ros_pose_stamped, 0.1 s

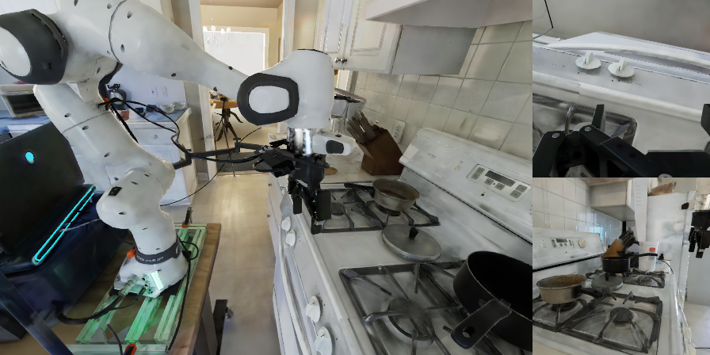R 425 -122 168, 4 -17 -98, -28 94 -18, 83. Camera 322 -503 496, 2 88 -48, 100 -2 1
pose: {position: {x: 0.4245, y: -0.1217, z: 0.1675}, orientation: {x: -0.142, y: 0.986, z: -0.089, w: 0.009}}
gripper: {position: 0.0832}

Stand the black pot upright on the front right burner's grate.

pose: {position: {x: 0.4821, y: -0.1271, z: 0.1715}, orientation: {x: -0.144, y: 0.987, z: -0.066, w: 0.038}}
